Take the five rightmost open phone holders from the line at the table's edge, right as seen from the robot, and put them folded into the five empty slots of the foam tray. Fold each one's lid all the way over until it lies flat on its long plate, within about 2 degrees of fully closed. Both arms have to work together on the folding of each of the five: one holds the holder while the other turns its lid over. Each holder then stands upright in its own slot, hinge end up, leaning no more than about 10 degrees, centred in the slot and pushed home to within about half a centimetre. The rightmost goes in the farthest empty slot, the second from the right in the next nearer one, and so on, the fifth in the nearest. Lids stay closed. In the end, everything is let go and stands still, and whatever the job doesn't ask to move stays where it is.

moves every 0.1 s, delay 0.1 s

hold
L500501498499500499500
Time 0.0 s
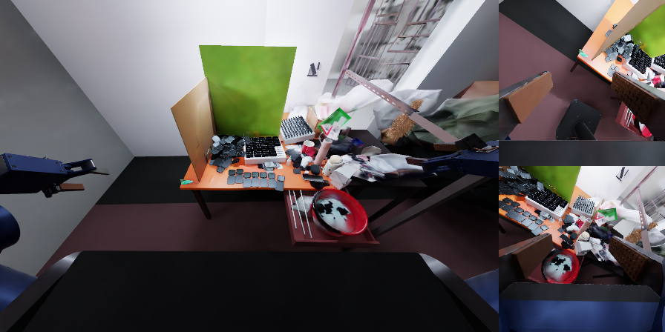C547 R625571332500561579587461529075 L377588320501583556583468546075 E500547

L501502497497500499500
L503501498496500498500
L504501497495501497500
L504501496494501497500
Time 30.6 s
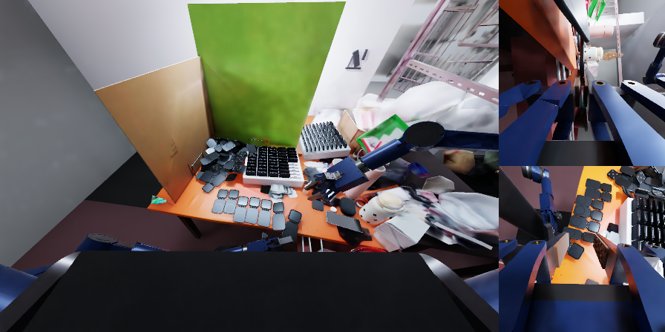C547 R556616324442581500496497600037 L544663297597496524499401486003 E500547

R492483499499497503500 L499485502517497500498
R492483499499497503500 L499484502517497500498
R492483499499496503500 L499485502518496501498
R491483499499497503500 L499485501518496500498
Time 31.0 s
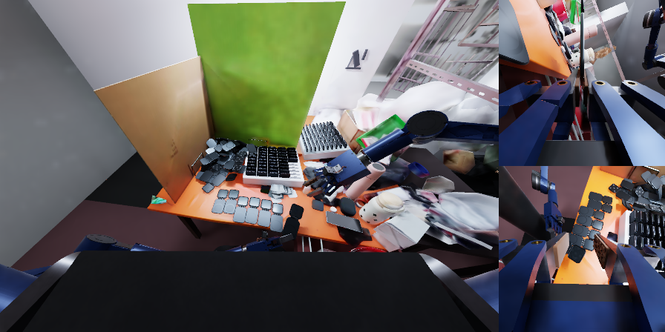C547 R552609323438579495491499600037 L544656298596490527502409459003 E500547

R491483499499497503500 L499484501518497500498
R492483499499496503500 L499485502518497500498
R492484499500497503500 L499485502518497500498
R492484498499497503500 L499485501518497500498
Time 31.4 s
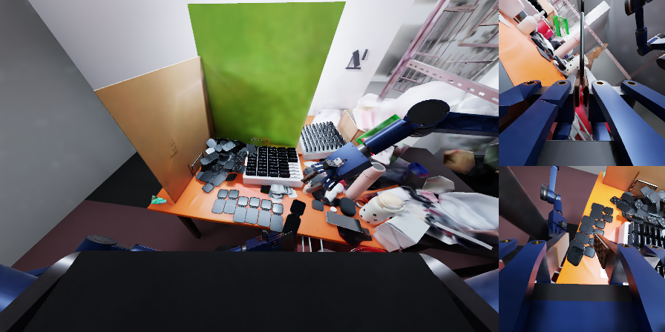C547 R549602323435576491486499599037 L543649299594482528505424435003 E500547

R492483499499496503500 L499484502517497500498
R492483499499496503500 L499484502518497500498
R492483499499497503500 L499484502518497500498
R495491499 L499486502517497500498
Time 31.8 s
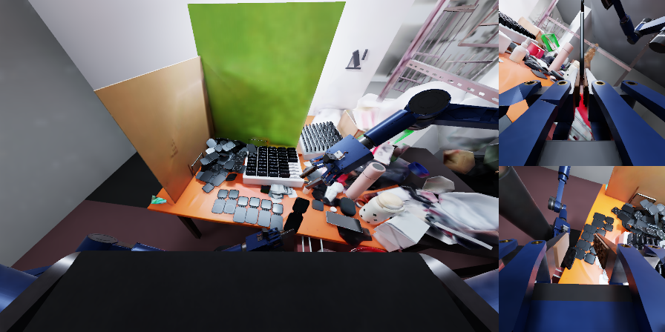C547 R545594322432572486481501598037 L543642299593474527508445417003 E500547

R499498500 L499486501516497500498
L500491501510498500498
L500491501510498500498
L499487501515497500498
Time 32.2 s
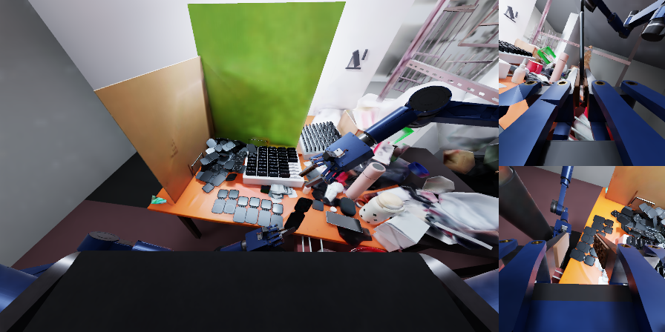C547 R545594322432572486481501598037 L542637300592469525512463408003 E500547

L499490501511498500498
L500491501511498500498
L500487501515497500498
L500491501510498500498
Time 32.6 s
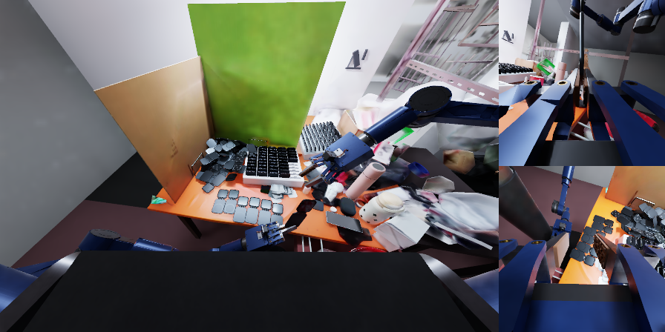C547 R545594322432572486481501598037 L542632300591464521516483403003 E500547

R500504495 L499493501509499500498
R499507490 L499490501512498500498
R499508489 L499489501512498500498
R500505494 L500494501506499500498
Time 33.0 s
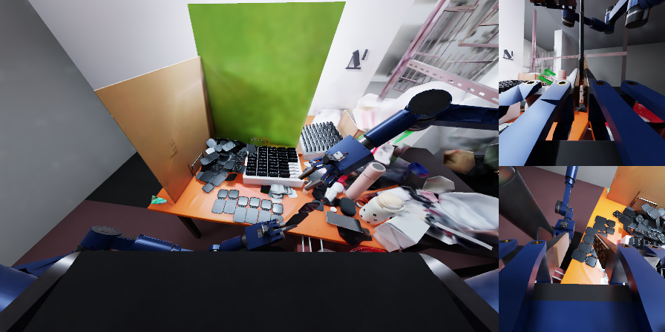C547 R544596319432572486480501598037 L542628300590461518519498402003 E500547

R501504493
R501505489
R501505487
R501505487
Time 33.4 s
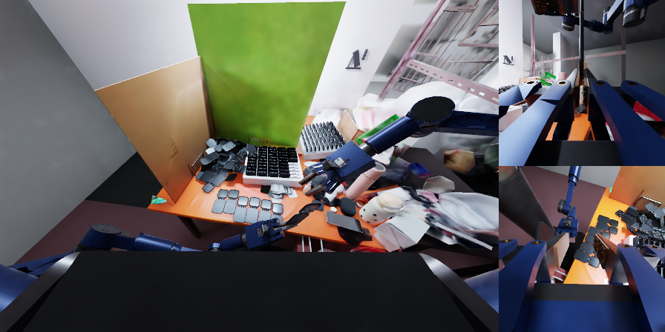C547 R545598314432572486480501598037 L542628301590461518519499402003 E500547

R501505489
R501504490
R501503488
R502504487
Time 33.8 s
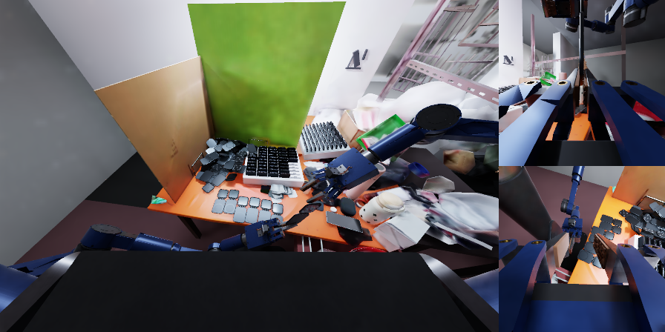C547 R545599309432572486480501598037 L542628301590461518519499402003 E500547

R502504488
R501505488
R500505489
R501503494
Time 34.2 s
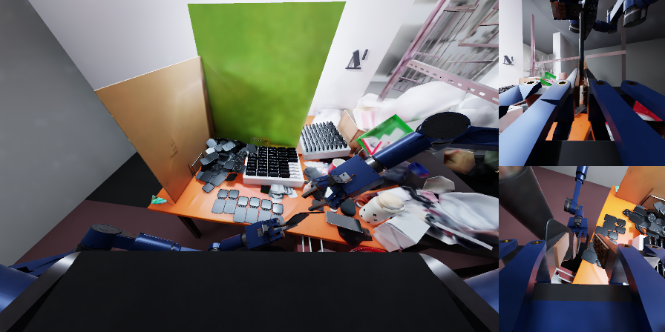C547 R545601304432572486480501598037 L542628301590461518519500402003 E500547

R500504495
R499506493
R500506494
R499506496
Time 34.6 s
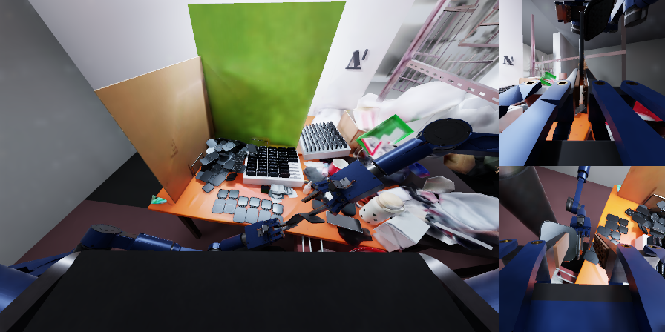C547 R545603302432572486480501598037 L542628301590461518519500402003 E500547

R498506496
R499506497
R499506498
R499505498
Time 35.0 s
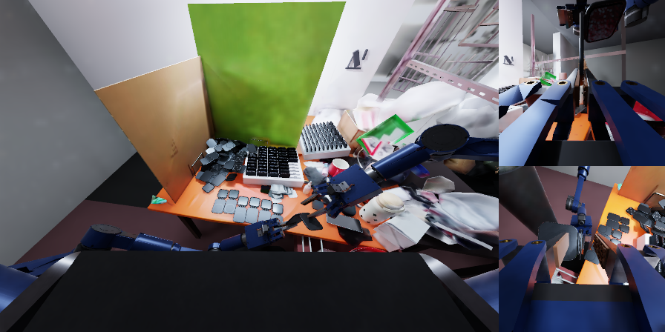C547 R545606301432572486481500598037 L542628301590461518519500402003 E500547

R499504498
R498504498
R499504499
R499504499
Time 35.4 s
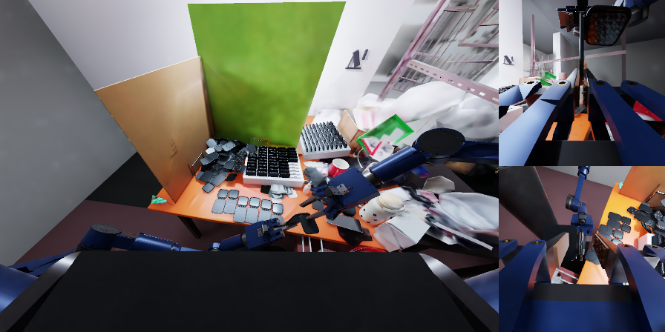C547 R544608300432572486481501598037 L542628301590461518519500402003 E500547

R499504499
R499502499
R499502499
R500502500
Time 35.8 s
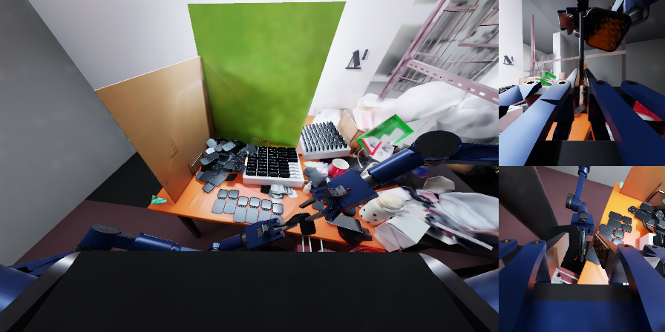C547 R544609300432572486481500598037 L542628301590461518519500402003 E500547

R500502500
R499502500
R499503499
R499503499
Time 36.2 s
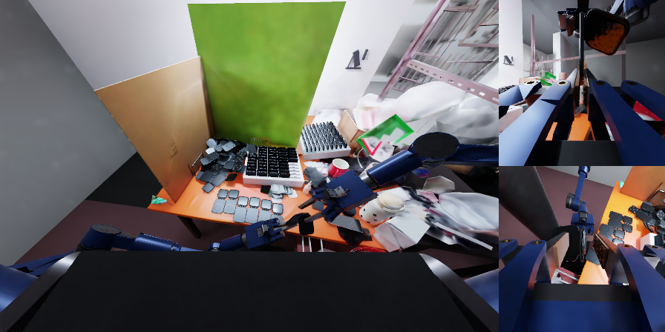C547 R544610300432572486481501598037 L542628301590461518519500402003 E500547

R499502500
R499502500
R500502499
R500502499
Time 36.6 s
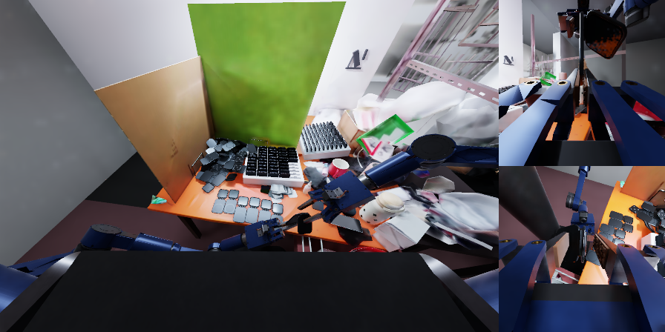C547 R543611299432572486480501598037 L542628301590461518519500402003 E500547

R499502500
hold
R500501500500500500464
R500501500500500500464
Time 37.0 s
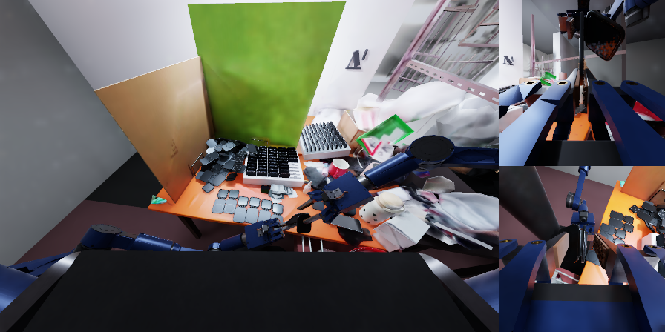C547 R543611299432572486480501598025 L542628301590461518519500402003 E500547

R500500500500500500476
R500500500500500500494
R500500500500500500494
R500500500500500500494
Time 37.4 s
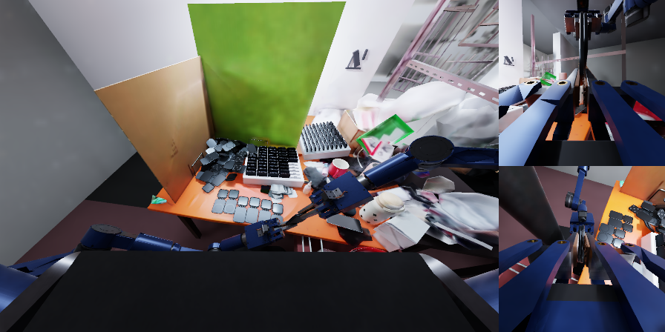C547 R543611300432572487481500598007 L542628301590461518519500402003 E500547

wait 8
L500500500500500500528
L500500500500500500528
L500500500500500500522
L500500500500500500505
hold
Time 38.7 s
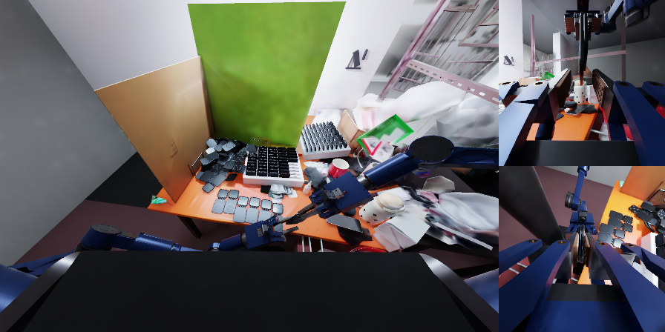C547 R543611300432572487481500598007 L542628301590461518519500402029 E500547

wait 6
R506483501
R512466502
R507478504
R501494503
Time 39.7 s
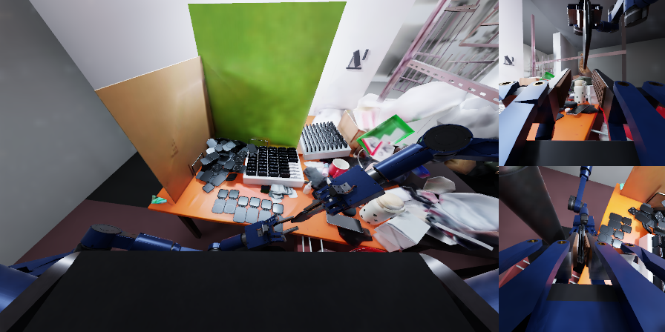C547 R546603300432572486480500598007 L542628301590461517519500402029 E500547

hold
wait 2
R501501503
R505503513
R510506527500502498494
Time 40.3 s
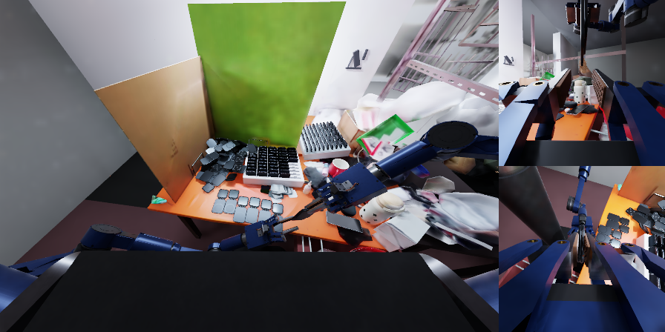C547 R547604303432572487481500598007 L542628301590461518519500402029 E500547

R513508538501504496494
R516510548501504496494
R519513556501504495494
R520515562501505494494
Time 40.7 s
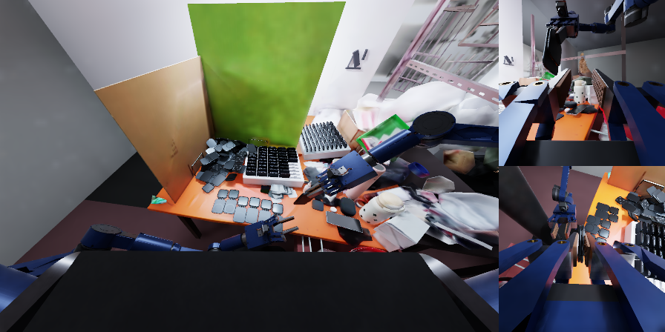C547 R554609323436577492487500599007 L542628301590461518519500402029 E500547

R520515565500505494494
R521516567500506494494
R520516566501507494494
R519516564500507493494
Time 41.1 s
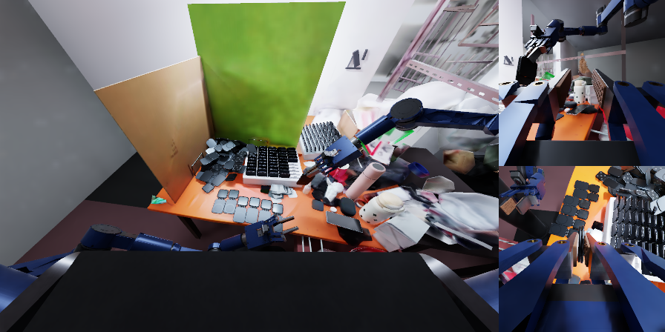C547 R564616353443582498497500600007 L542628301590461518519500402029 E500547

R518516562500507493494
R515515556500506494494
R514514551499507495494
R511513543499506495494
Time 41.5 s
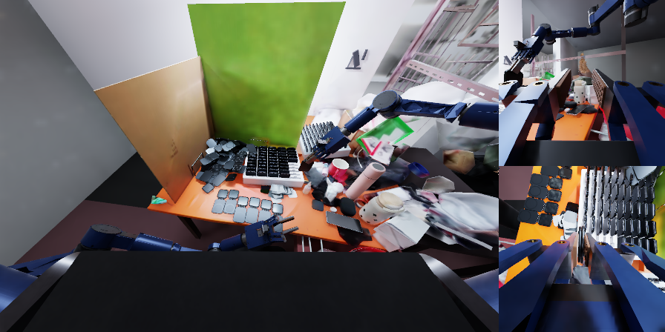C547 R572622378452588503508501600007 L542628301590461518519500402029 E500547

R509510536500505495494
R507508527500504496494
R504506519500503498494
R502503511
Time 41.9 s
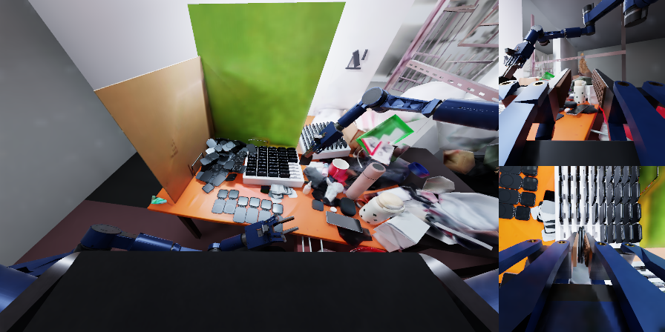C547 R575626390457590506514500599007 L542628301590461518519500402029 E500547

R501501504
hold
hold
hold
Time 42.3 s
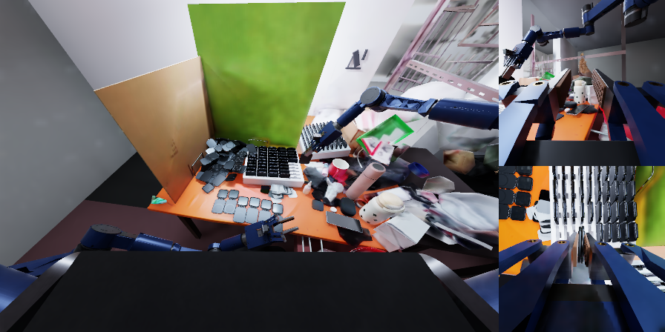C547 R575626392457590506515500599007 L542628301590461518519500402029 E500547

hold
R498502503
R494508509499499499494
R488515515498497499494
R481520518498496500494
R480521516498497501494
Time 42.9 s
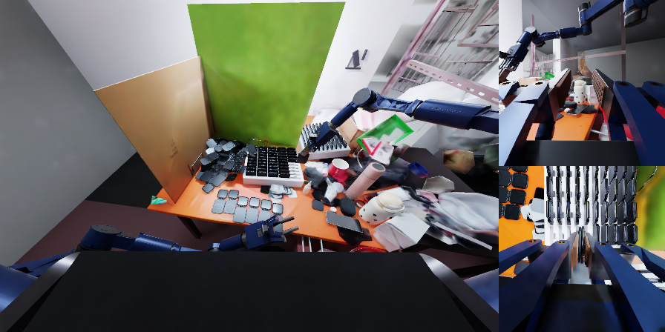C547 R571632398458591503511502599007 L542628301590461518519500402029 E500547

R481519512499497501494
R487512506
R494505502
hold
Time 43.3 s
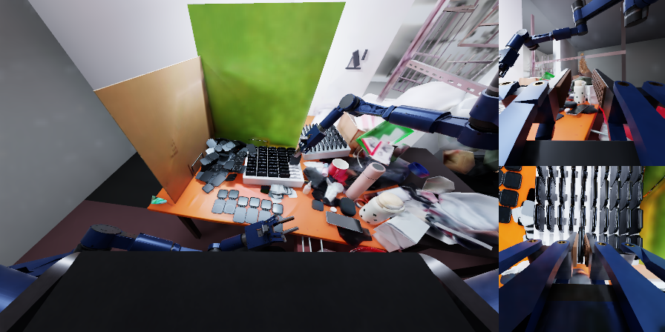C547 R565637401457590501508503600007 L542628301590461518519500402029 E500547

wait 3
R500501500
R500503500
R500503500
R500503500
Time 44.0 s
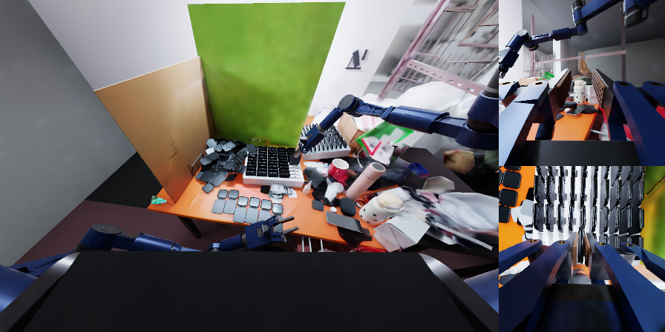C547 R566638401457590501508503600007 L542628301590461518519500402029 E500547

R500503500
R500503500
R500502500
R500502500
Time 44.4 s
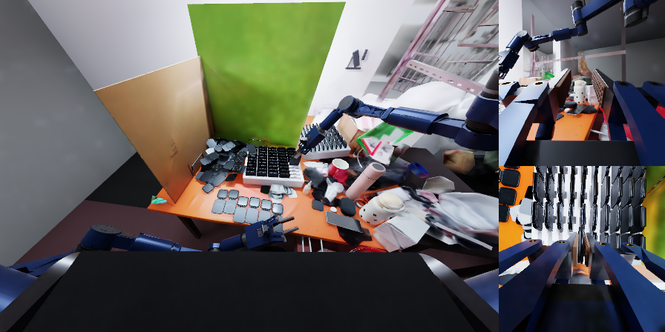C547 R566639401457590501508503600007 L542628301590461518519500402029 E500547

R500503500
R500504500
R500505500
R500505500
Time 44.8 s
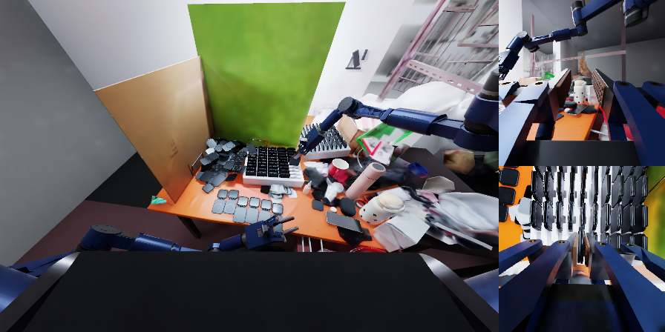C547 R566640401457590501509503600007 L542628301590461518519500402029 E500547

R500505501
R500505501
R500505501
R500505501
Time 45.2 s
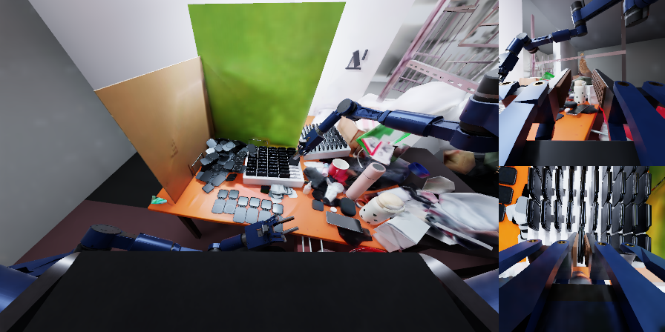C547 R565642401457590501508503600007 L542628301590461518519500402029 E500547

R500505501
R500504500
R500504500
R500504500
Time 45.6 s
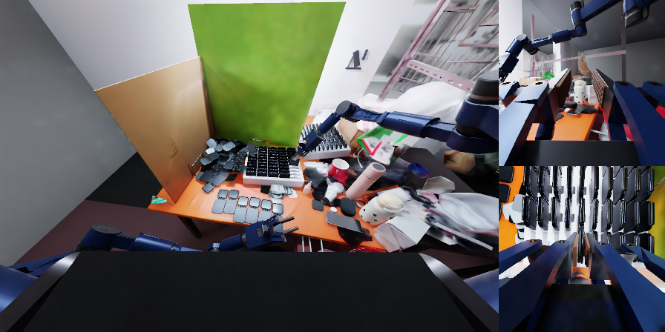C547 R565644401457590501509503600007 L542628301590461518519500402029 E500547

R500504500
R501504500
R501504500
R500504500
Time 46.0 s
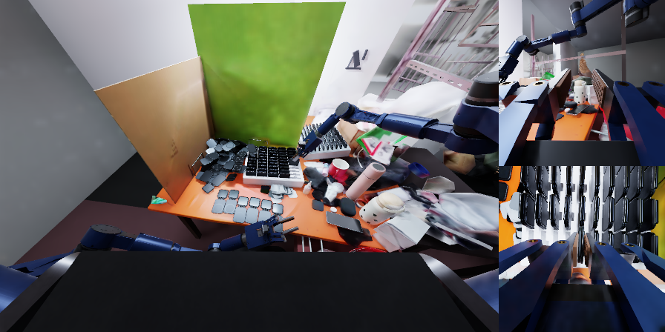C547 R566646401457590501508503600007 L542628301590461518519500402029 E500547

R500504500
R500505500
R500505500
R500505500
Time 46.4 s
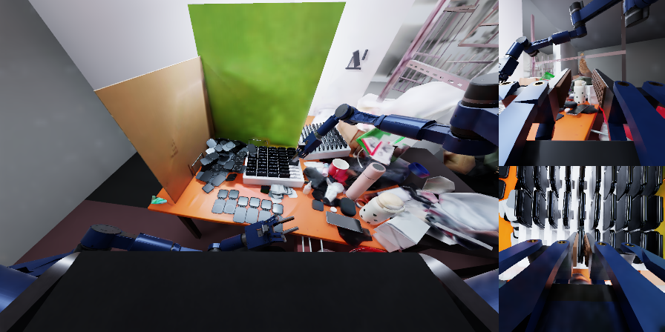C547 R566648401457590501508503600007 L542628301590461518519500402029 E500547

R500505500
R500505499
R500504499
R500505500
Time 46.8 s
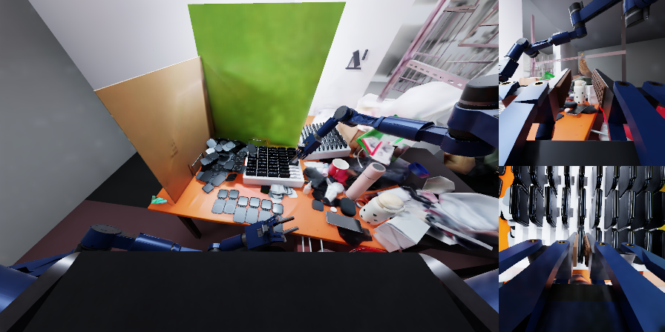C547 R566649401457590501509503600007 L542628301590461518519500402029 E500547

R501505500
R500504499
R500503500
R500503500
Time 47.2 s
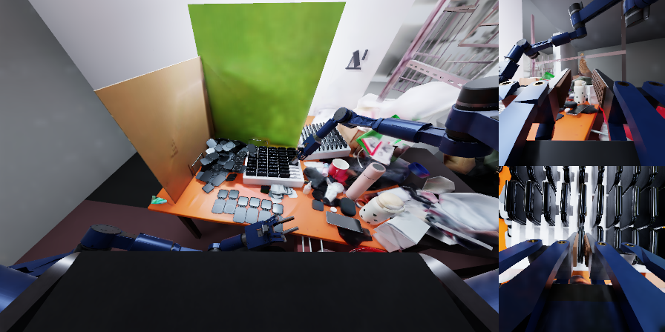C547 R566651401457590501509503600007 L542628301590461518519500402029 E500547

R500503500
R500503500
R500500500
R500500500
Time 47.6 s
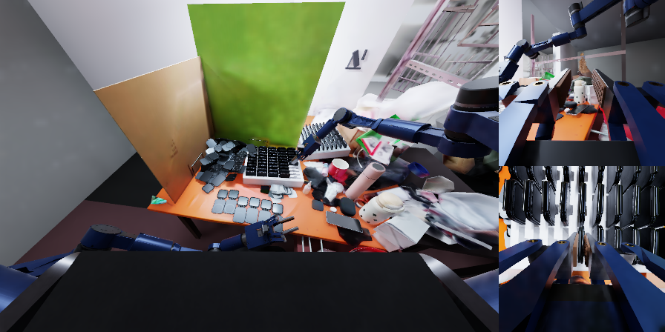C547 R565651401457590501508503600007 L542628301590461518519500402029 E500547

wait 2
R500501500500500500514
R501501500500500500510
R501501500500500500507
hold
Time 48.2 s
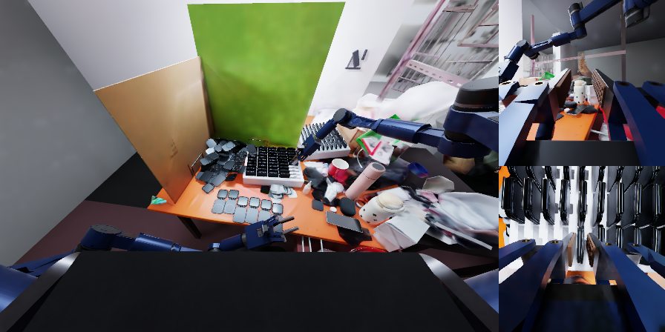C547 R566652401457590501508503600016 L542628301590461518519500402029 E500547

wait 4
R500493500
R500486500
R500476500
R500467500
